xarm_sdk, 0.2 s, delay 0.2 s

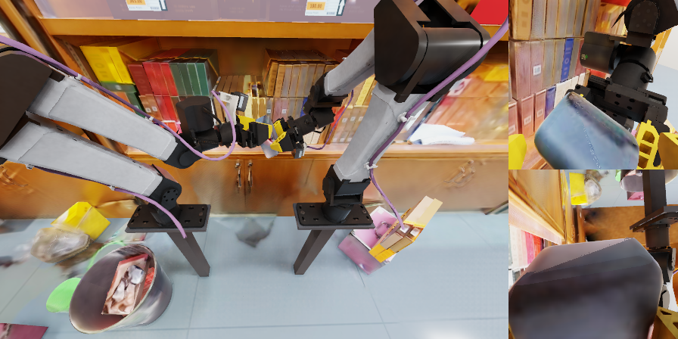R 204 -67 627, -10 90 -43, -100 -8 5, 62. L 195 -24 688, 50 -86 -2, -84 -50 22, 85. Camera -252 5 928, 73 -3 -69, -2 -100 1
right.set_servo_cartesian([204.0, -67.5, 627.0, 173.3, 64.2, -91.2])
right.set_gripper_position(571)
left.set_servo_cartesian([195.2, -24.1, 687.7, 94.7, -77.4, 25.7])
left.set_gripper_position(773)

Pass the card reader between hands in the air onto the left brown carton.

right.set_servo_cartesian([205.8, -72.1, 630.6, 173.6, 64.5, -90.9])
right.set_gripper_position(198)
left.set_servo_cartesian([174.0, 10.3, 671.0, 108.2, -75.7, 12.2])
left.set_gripper_position(785)
